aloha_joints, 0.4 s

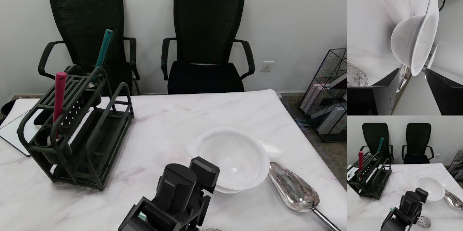R joints -67 33 23 -22 12 -94, 246 68 151, 84 15 -52, 47 28 84, 45. Camera 36 -80 642, 40 59 -70, 84 -55 1
[-1.162, 0.576, 0.410, -0.386, 0.201, -1.638, 0.52]

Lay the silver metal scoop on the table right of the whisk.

[-1.105, 0.509, 0.343, -0.350, 0.243, -1.571, 0.52]
